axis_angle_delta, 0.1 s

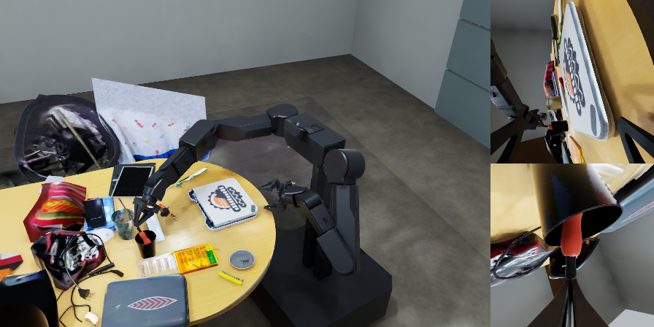R 864 -65 138, 72 43 -55, -27 90 34, 5. L 335 -17 75, 61 -74 -28, -18 21 -96, 98. Base. Camera 1180 1222 1272, -43 -71 -56, -85 52 0

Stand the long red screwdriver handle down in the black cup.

right position: 0.0 -0.1 -0.9; rotation: 0.50 -0.79 0.36 0.1; gripper: 0.0
left position: 0.0 0.0 0.0; gripper: 10.0
